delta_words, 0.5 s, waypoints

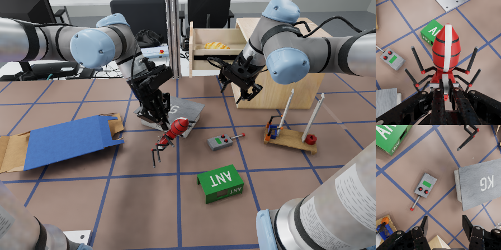R 144 415 637, -22 93 30, -77 -36 53, 62. L -72 444 515, 40 88 -25, -52 0 -85, 11. Camera 644, 0 65 76, 100 1 0

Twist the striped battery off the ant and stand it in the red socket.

R left 82 up 35 near 80 tipaway 22 ccw 41 tipright 3 open 1 L right 1 up 2 away 2 tipaway 0 close 11
